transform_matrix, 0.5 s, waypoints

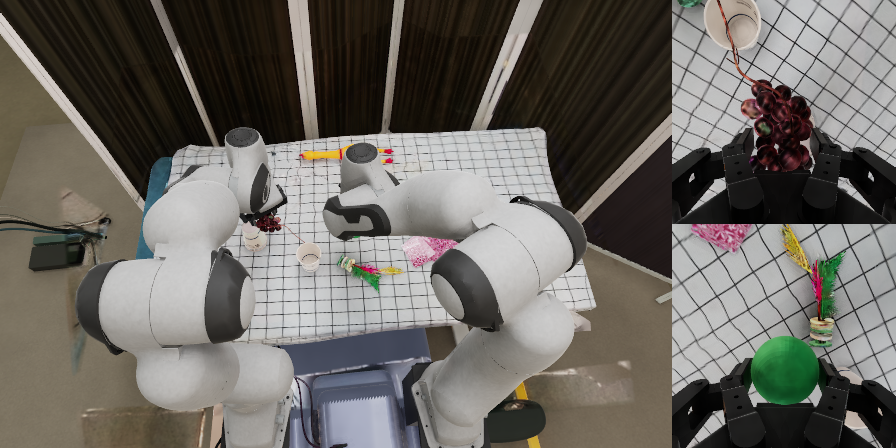R 422 -24 149, 0 2 -100, -87 50 1, 58. L 442 230 188, -1 4 -100, -55 84 3, 53. Camera -145 27 1184, 49 0 -87, -3 -100 -2
right matrix: -0.501 -0.866 -0.002 0.422 -0.865 0.500 0.024 -0.024 -0.020 0.014 -1.000 0.149; gripper: 0.058
left matrix: -0.837 -0.548 -0.006 0.442 -0.548 0.836 0.036 0.230 -0.014 0.033 -0.999 0.188; gripper: 0.053

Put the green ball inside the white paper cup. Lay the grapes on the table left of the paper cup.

right matrix: -0.515 -0.857 -0.004 0.392 -0.857 0.515 0.002 0.047 0.000 0.004 -1.000 0.157; gripper: 0.042
left matrix: -0.866 -0.500 -0.005 0.358 -0.500 0.866 0.002 0.309 0.003 0.004 -1.000 0.180; gripper: 0.012
